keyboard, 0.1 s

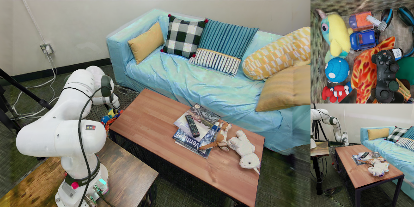R -367 1091 917, 0 100 1, 84 0 -54, 79. Camera 1369, 1 73 68, 100 -1 0

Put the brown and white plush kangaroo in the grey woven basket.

> r27
